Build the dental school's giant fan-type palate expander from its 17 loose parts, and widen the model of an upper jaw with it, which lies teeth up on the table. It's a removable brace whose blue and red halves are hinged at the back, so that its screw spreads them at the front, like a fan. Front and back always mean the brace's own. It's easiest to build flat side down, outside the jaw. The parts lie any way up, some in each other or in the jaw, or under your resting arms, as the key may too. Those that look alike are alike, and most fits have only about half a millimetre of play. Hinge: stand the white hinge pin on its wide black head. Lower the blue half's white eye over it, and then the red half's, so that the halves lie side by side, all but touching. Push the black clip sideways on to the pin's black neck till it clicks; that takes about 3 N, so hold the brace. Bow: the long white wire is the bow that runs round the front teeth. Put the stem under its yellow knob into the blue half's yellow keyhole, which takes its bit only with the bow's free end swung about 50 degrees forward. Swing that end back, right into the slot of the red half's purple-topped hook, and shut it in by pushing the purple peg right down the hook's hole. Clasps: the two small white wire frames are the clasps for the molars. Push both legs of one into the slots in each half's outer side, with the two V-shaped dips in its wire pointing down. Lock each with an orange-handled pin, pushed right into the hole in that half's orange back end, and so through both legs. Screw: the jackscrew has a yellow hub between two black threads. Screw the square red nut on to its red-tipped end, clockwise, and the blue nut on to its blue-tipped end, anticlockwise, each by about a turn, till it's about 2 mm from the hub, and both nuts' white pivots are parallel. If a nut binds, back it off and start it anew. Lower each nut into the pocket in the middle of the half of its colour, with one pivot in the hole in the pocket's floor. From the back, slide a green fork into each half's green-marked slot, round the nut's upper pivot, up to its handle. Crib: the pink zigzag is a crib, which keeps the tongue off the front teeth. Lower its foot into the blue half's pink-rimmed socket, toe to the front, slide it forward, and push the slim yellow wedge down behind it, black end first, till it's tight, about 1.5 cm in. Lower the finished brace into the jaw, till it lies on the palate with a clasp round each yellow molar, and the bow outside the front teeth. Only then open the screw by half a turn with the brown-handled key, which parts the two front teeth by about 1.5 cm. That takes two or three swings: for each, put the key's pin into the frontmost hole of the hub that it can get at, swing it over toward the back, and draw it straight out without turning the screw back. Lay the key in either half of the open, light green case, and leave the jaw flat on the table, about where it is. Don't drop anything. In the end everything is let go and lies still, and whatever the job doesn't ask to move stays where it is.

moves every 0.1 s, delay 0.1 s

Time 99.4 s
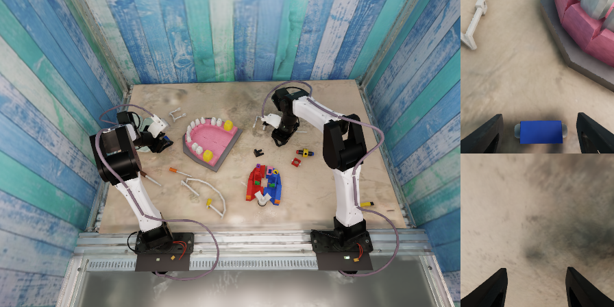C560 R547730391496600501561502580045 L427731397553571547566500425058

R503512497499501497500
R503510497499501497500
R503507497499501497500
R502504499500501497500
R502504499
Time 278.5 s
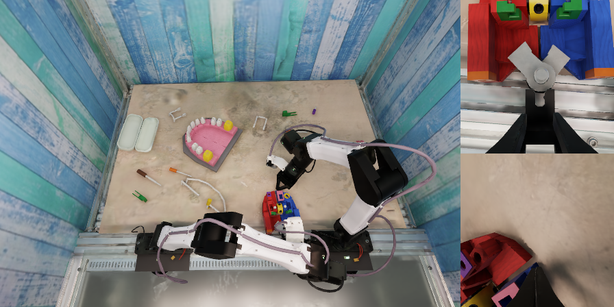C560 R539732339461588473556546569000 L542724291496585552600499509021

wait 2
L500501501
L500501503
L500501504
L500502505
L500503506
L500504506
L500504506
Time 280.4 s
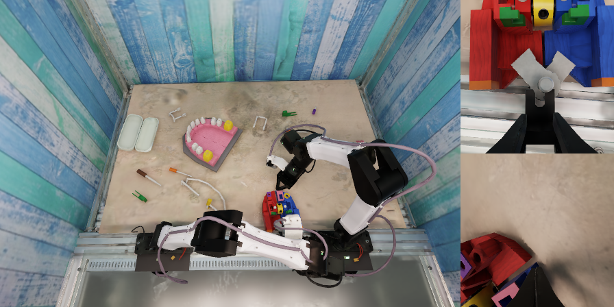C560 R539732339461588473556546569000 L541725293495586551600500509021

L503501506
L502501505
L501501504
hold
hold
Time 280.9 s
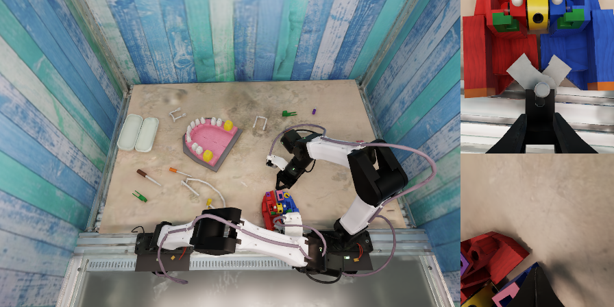C560 R539732339461588474556546569000 L542725295496586551600499509021

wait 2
L500501502
L500501503
L500501503
L499501506
L499501508
L499501511
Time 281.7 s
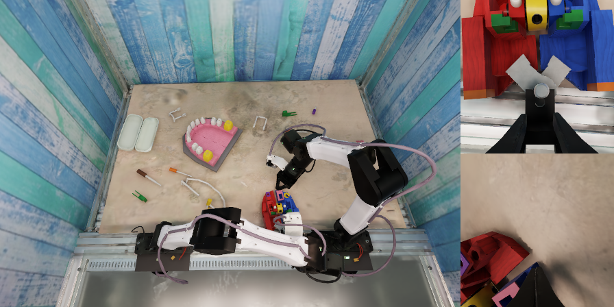C560 R539732339461588474556546569000 L542725295497586551600499508021

L499501513
R501501498 L498501512
R501501498 L498501512
R501501497 L498501510
R501501497 L498501513
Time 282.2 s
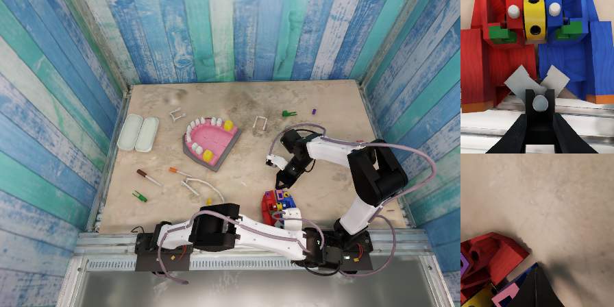C560 R539732340460588474556545569000 L542724298497586550600498508021

R501500497 L498501512
R502500497 L498501512
R502500497 L498501511503498501490
R502500497 L498501511503498501490
R501500497 L498501511503498501490
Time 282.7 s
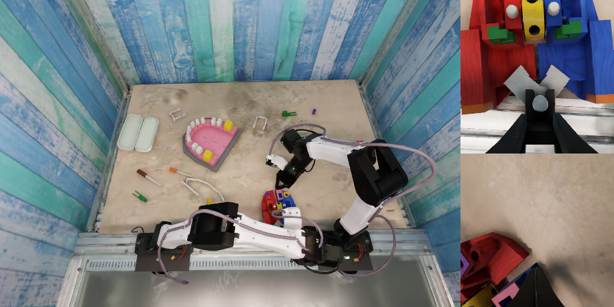C560 R539732340460588475556545569000 L542724298498587549600498507021

R501500496 L498501512503498501490
R501500497 L498501511503498501490
R502500497 L498501511503498501490
R502500497 L498501511503498501490
R502501497 L498501511503498501490
R501500497 L498501511503498501490
R501500497 L498501511503498501490
R501500497 L498501511503498501490
R502500497 L498501507502499500490
R502501497 L499501502501500500490
R502500497 L500501501
R503499497 L501500499500501500490
R504496498498500498500 L501500501
R505493499497500498500 L502500503
R505484501497499497500 L503500507
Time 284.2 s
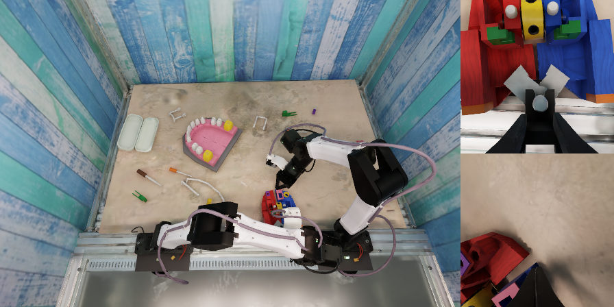C560 R539731340461588474557545569000 L542724298498587549600499506021

R505477505497499497500 L504500511501499500490
R506474519501500498540 L505500513
R506475534506501499540 L506500514
R504481541510502500530 L506500510
R503489545513503498506 L507499505
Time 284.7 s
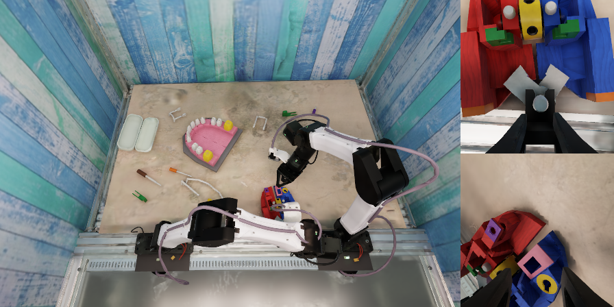C560 R541721344462588471560547565041 L542724303497587549600499508021

R504496546515505496500 L508500503
R504498553518507496500 L509499503
R504497559520509496500 L510499504
R504496568523511496500 L511499505
R503495576527513497500 L512499506
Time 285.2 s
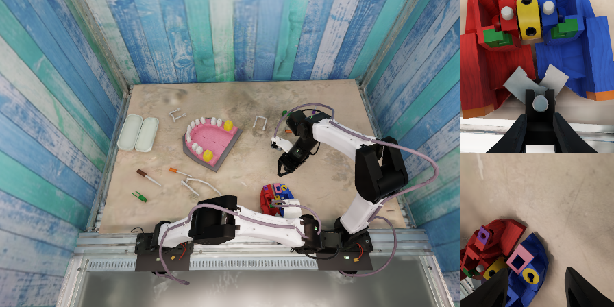C560 R543719353465592481566539565044 L542724306497587549600500508021

R502495574527513497500 L513499505
R503494577528514498500 L513499506
R503492581529516498500 L513499507
R503492578528515498500 L513499506
R504490581529516498500 L513499507502501498490
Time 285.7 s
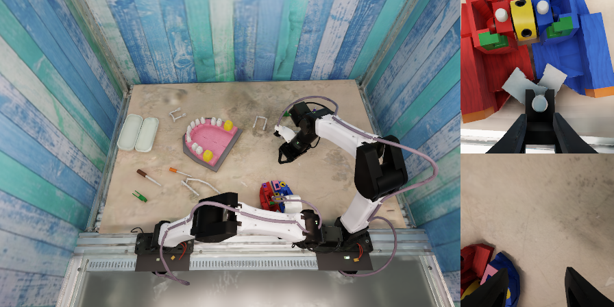C560 R546719367468595500576525560044 L543724309496587548600500508021

R505488583530517499500 L513499507502502498490
R503488573527514500500 L511499504502502498490
R503487566525512500500 L511499503502501498490
R504485570527513500500 L511499506502501498490
R506484580530516500500 L511499509502501497490
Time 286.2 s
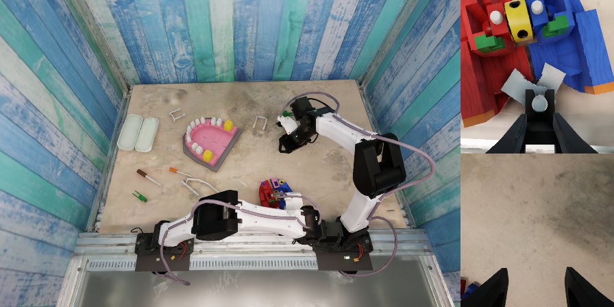C560 R548720378472595516583516553044 L544724311497587548600500507021

R505483573528514501500 L511499508502501497490
R503482566526512501500 L510499506
R505479570528514502500 L506499507
R508480579531518502500 L504499508502500499490
R507481572528516502500 L504500507
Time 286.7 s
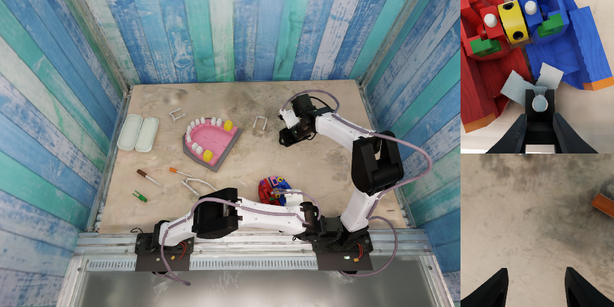C560 R550720390475592531589509544044 L545724314498587549600499507021

R505480562525513501500 L503499506
R506477564527514502500 L503499504
R508477569529515502500 L502500502
R509478570530516503500 L502500501
R511479567528516503500 L502500501
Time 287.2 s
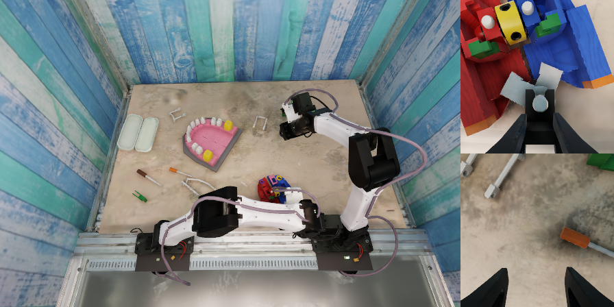C560 R552722400480588544594505534044 L545724315498587549600499507021

R511478562527515503500 L502499501
R510478558526514502500 L502499501
R509478554525513502500 L502500501
R508478550523511502500 L502500501
R507477545522510502500 L502499501
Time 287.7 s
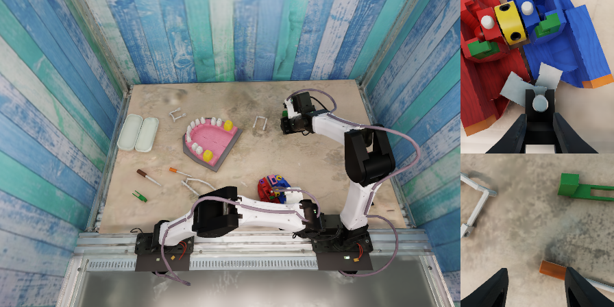C560 R554723408484583554597503525044 L545724315498587549600498507021

R508479543521509502500
R508480542520509502500
R509483542519509501500
R508484540519509501500
R507481539519508501500
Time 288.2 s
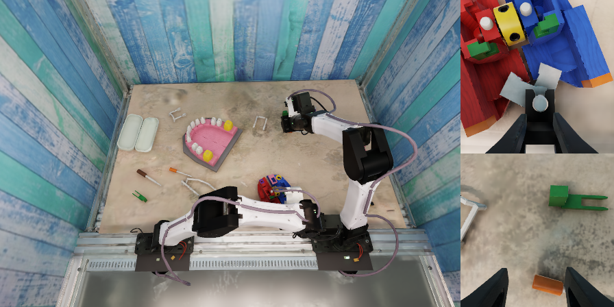C560 R555724411486581556598502521044 L545724316498587550600498507021

R506477537519507501500
R505476536519507501500
R505476535518507501500
R505477534518507501500
R504477532517505502500
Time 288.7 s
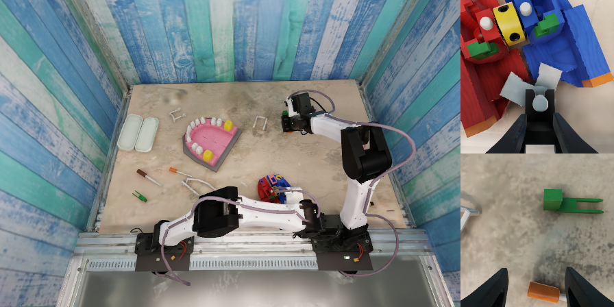C560 R556725413489580559598501518044 L545724316498587550600498507021

R501476529516504502500
R498477525514502503500
R495479521512501503500
R494482517510500503500
R495486514508499502500
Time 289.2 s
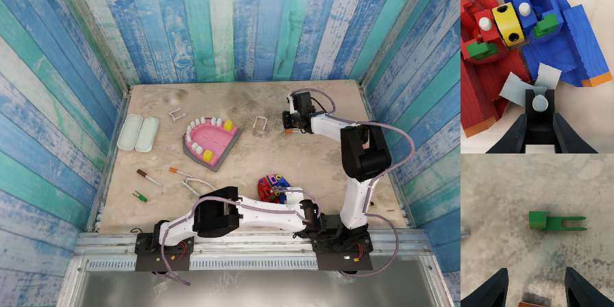C560 R557722418491574566599500514044 L546724316498586550600498507021

R496489510506499502500
R497493506503499501500
R498497502
hold
R499502499
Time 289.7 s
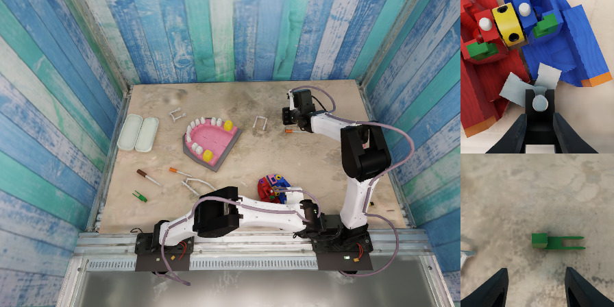C560 R556718421489570570599501514044 L546724316498586550600498507021

R499502498
R499502498
R499502498
R499501498
R499501498
R499501498
R499501499
R500501499
L500500505
L500500512499501499490
L498500517
L497500521499502499490
L493500523499502498490
L490500523499503498490
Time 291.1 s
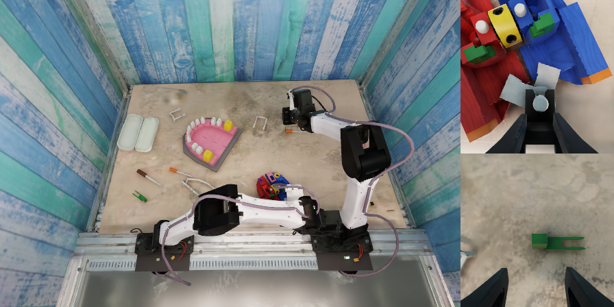C560 R556718421489570570599501514044 L545724320499587550600498505021

L487500522499503498490
R500502498 L486500521499503498490
R500502499 L483500516499504498490
L480500513499504499490
L478500509499505499490
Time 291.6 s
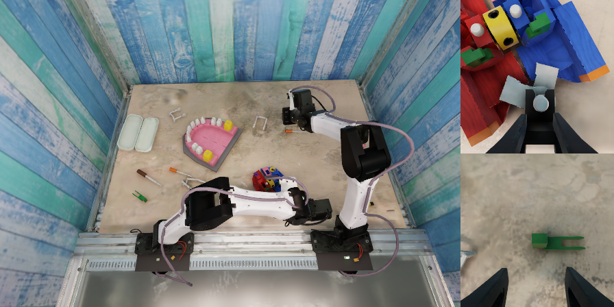C560 R556719421490571570599500514044 L541724325502586550600497502021

L477500508499505500490
L476500506499505500490
L477500505499506499490
L477500504499507499490
L477500504499507499490
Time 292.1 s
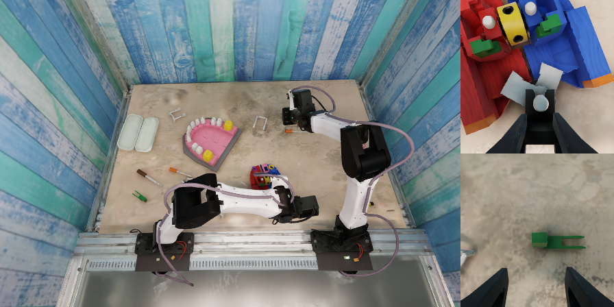C560 R556719421490571570599500514044 L533724327505586551600497496021

L484500503498505499490
L486499503498505499490
L488499502498505498490
L486499502498505498490
L487499502498504498490
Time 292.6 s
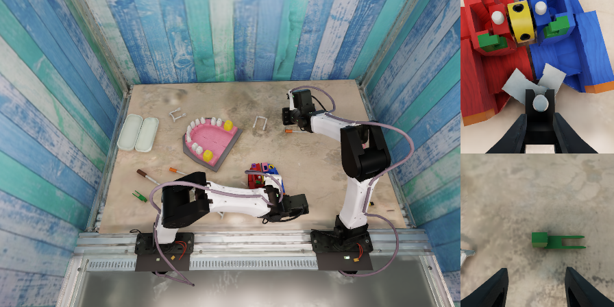C560 R556719421489571570599500515044 L528724327507586551599498490021

L489499502498504498490
L489499502498503498490
L488500502498503498490
L488500502498503499490
L491500501498502498490
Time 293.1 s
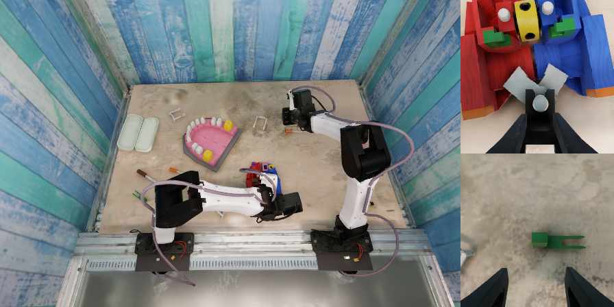C560 R556719421489571570599500515044 L525724328508586550599499487021

L494499500498502498490
L495499500
L495499500
L495499500
L496500500
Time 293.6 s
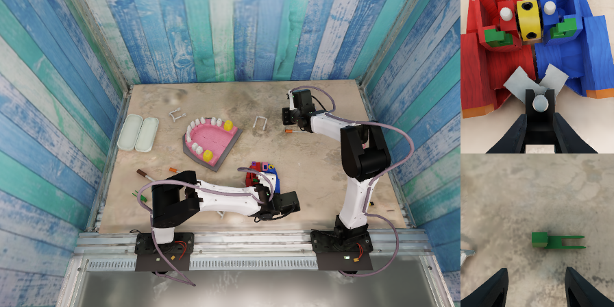C560 R556719421489571570599500515044 L523724328508586550599498486021

hold
hold
hold
hold
hold
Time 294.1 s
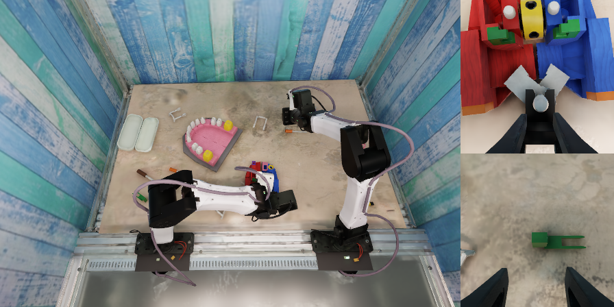C560 R556719421489571570599500515044 L523724328509587549599498485021

R498505506501499501491 L500500499500500500522
R497509512501498501491 L500500499500500500522
R497514518501498501495 L500500500500500500515
R498513522503498501500
R498507522504499501500
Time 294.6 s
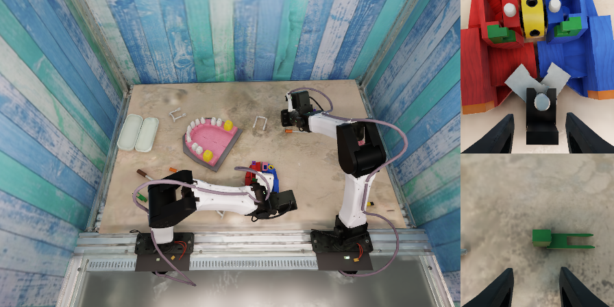C560 R556726423489574566599501516036 L523725328509587549599498485041

R498502522505500501500
R497499521506500501500 L498494496500499501500
R497498521506500501500 L495489492500499502500
R498499518505500501500 L496483490
R498500518505500501500 L496479489
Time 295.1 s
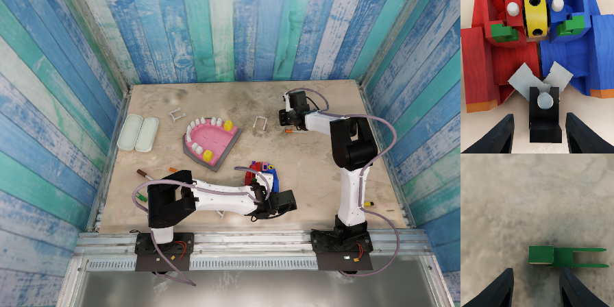C560 R555731428489574566599500516036 L521724327508587548599500485041

R499496514505500501500 L499475489
R499493511505500501500 L500474491
R499491509505500502500 L501476494501499500500
R499490509505500502500 L501479496
R499490509505500502500 L503482497
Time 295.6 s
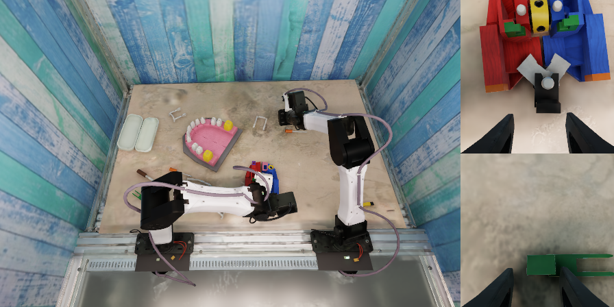C560 R555732429489574566599500517036 L520717324508588548599499485041

R499491509505500501500 L503483497501499499500
R499492508505500501500 L504483497
R499494506504500501500 L505482497502499497500
R500497503 L506481497502499497500
L506483497502499497500
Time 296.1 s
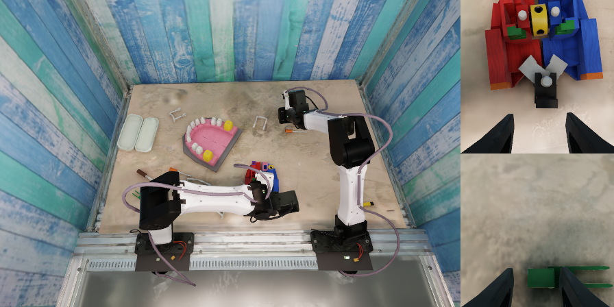C560 R554730432487571570599501517036 L521714324508588548599499485041

L505486498
R500502498 L504489499
R500502498 L504490499
R500502498 L504490499
R500502498 L504491500
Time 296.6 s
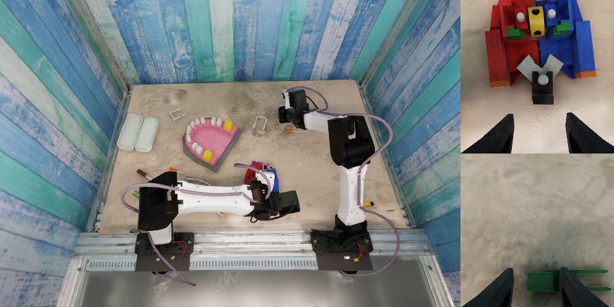C560 R555730432487570570599501516036 L522712323509587548599498485041

R500502498 L502495501
R500502498 L500498502
R500502498 L499499502
R500502498
R500502498
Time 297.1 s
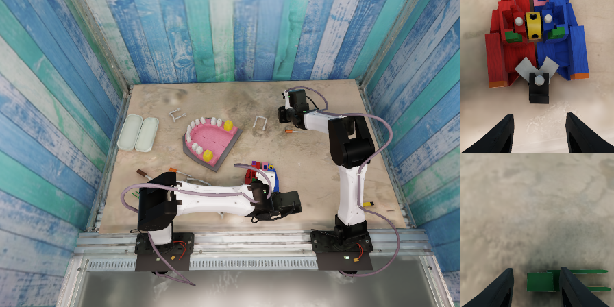C560 R555730432487570570599501516036 L522711323509587549599498486041

R500502498
R500502498
R500502498
R500502498499500500492
R501502499499500500492
R500502499499500500484
R500502499499500500484
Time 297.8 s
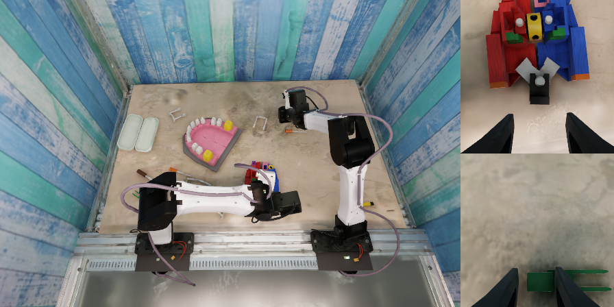C560 R554730432487570570599501517022 L522711323509587549599498486041

R501501499499500499486
R501502499499500499488
R501502499499500500493
R501502499499500500493
R501502499499500500493
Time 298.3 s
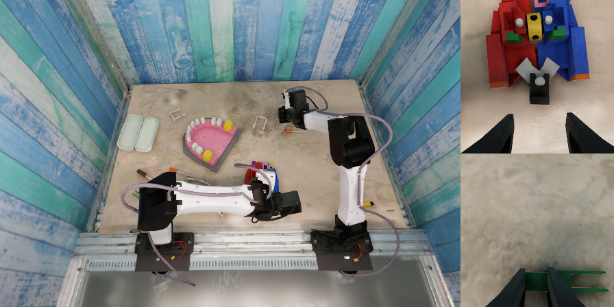C560 R554730432487570570599501517017 L522711323509587549599498486041

R501501499
hold
R500501499
R500501499
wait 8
R500495496498500499490 L495502503494505503492
R500488494496499499490 L490505506488509506492
R496482489496497499490 L486505509485512506484
R492476485497494499490 L484504510484512506484
R488469481499492499490 L483504507484513505484
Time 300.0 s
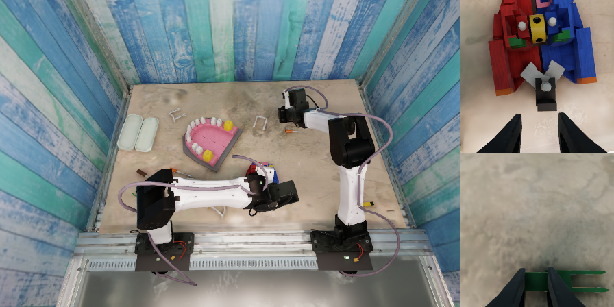C560 R554730430487574567598501518017 L519710328509591541598499480022

R485464480501490499490 L483506504484514505486
R481458475503487500490 L480506506483515503489
R477454470505484500490 L478506508481515502492
R473454467506482500490 L477505508481516500500
R471456464506480500490 L476506507481517498500
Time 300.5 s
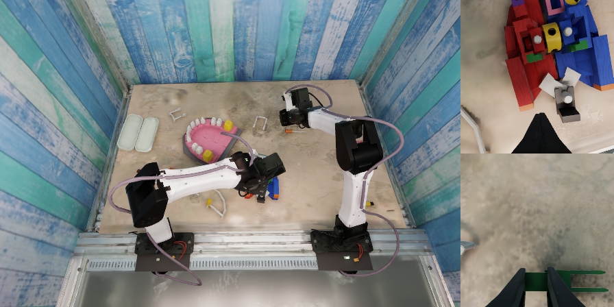C560 R552724420480578560595502530017 L513709336513596526595495470000

R471460463506480500490 L476505506482518495500
R474464463506481500490 L478504504483518494500
R475466462506481500490 L477504503484518492500
R475467460506480501490 L478504503485519490500
R477468462506481501490 L480503501487518488500
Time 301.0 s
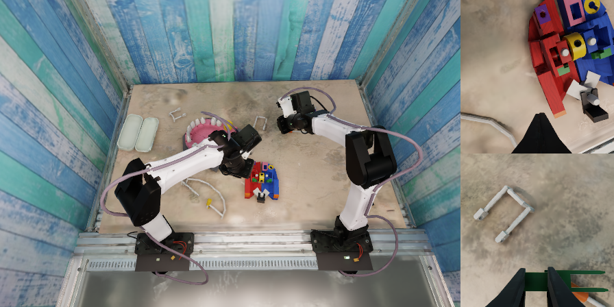C560 R544716403467578553586502551017 L502707347524596511589482457000

R477469460506480501490 L481501503489517486500
R477470458506480501490 L483500504492516484500
R478473459506481502490 L486499504493514483500
R479475457506480502490 L497501508495511484500
R479477456506480502490 L509502511496510484500
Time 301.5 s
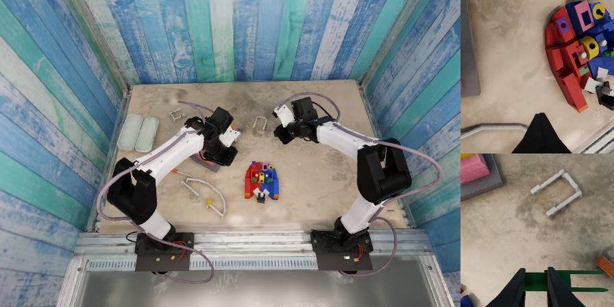C560 R539712390457578545575503566017 L493705354537593505582470450000

R481479459506481502490 L516503513496508484500
R481481459506481503490 L530509515497505487500
R483482460506482503490 L542513516498503490500
R483484457506481503490 L552515515498501492500
R485484469506485503490 L543512510498500493500
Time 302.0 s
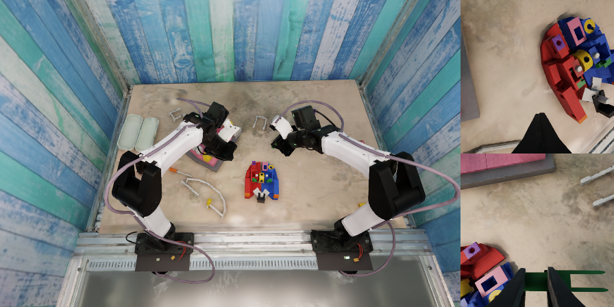C560 R535710374448578536560504580017 L500707359544590503577464447000

R486485467506485504490 L541516508497500494500
R486487463506484504490 L540521507497500495500
R486489458506482504490 L543524507497500496500
R485489455507480505490 L537527503496501497500
R485490454507480505490 L529527501497500497500
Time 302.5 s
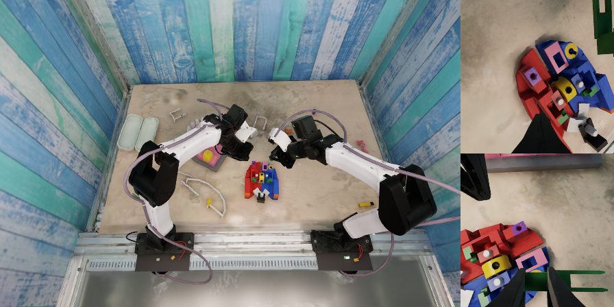C560 R532709361441576527546504589017 L514713360546589500575462446000

R486492456506481505490 L521523502497500497500
R486493456506481505490 L515518503498499497500
R488495455507481506490 L510515502497499498500
R489496458506482506490 L508513500497500498500
R490497461506483506490 L507513499497500498500
